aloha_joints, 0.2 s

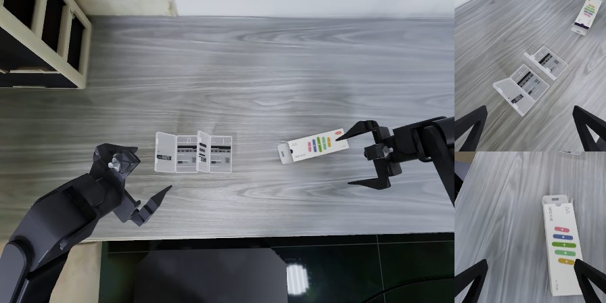R joints -67 43 77 -49 32 76 -61, 591 -332 68, -12 63 -76, 98 19 0, 99. L joints 26 -26 -26 106 43 -12 -72, 565 101 143, 48 -52 -71, -74 -68 0, 100. Torso joints 120. Base. Camera 516 -37 636, 17 -3 -98, -1 -100 3
[0.455, -0.447, -0.452, 1.856, 0.753, -0.213, -1.260, 1.00, -1.166, 0.747, 1.340, -0.862, 0.559, 1.328, -1.058, 0.99, 0.120, 0.000, 0.000, 0.000]

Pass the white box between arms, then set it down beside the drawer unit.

[0.455, -0.447, -0.452, 1.856, 0.753, -0.213, -1.260, 0.99, -1.166, 0.747, 1.340, -0.862, 0.559, 1.328, -1.058, 0.99, 0.120, 0.008, 0.002, 0.000]
